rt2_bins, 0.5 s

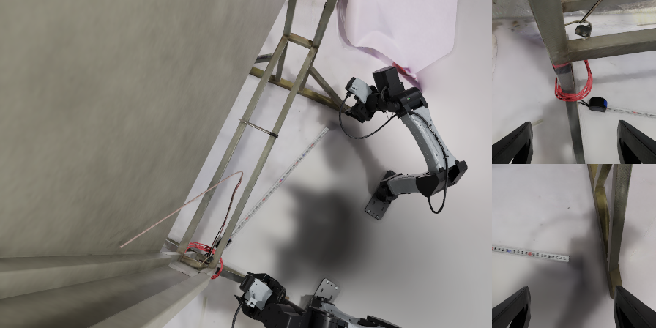R 301 -377 250, 51 1 -86, 2 -100 1, 64. L 280 313 381, 78 9 -61, 6 -100 -7, 65. Camera 334 236 1385, 13 -20 -97, -83 -56 0

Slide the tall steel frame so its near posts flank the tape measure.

0 146 91 95 130 124 135 88 147 136 157 130 79 133 88
